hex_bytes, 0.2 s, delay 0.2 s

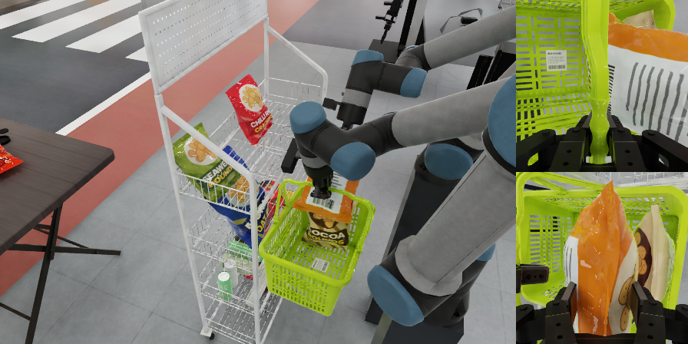R 228 636 840, -25 85 -46, 34 52 78, 42. L 181 662 727, 28 94 21, 37 -31 88, 6. Camera 1649, 0 63 78, 100 0 0

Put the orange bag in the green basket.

7E8853A1C7F48017FEFA2800800800800800800FF1
